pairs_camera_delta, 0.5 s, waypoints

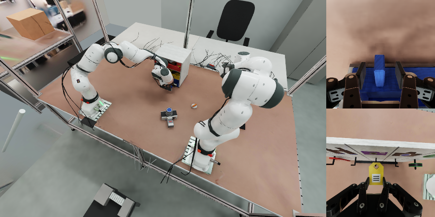R 569 -129 1141, 17 64 75, -33 75 -57, 47. L 94 -239 1449, 24 16 96, -88 -39 28, 50. Camera 1069, 0 -59 -81

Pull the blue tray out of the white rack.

R: position x=+4 y=+0 z=+2 rotation rx=+0.2 ry=+1.3 rz=+0.3 grip=-40 | L: position x=+0 y=+0 z=+0 grip=+1
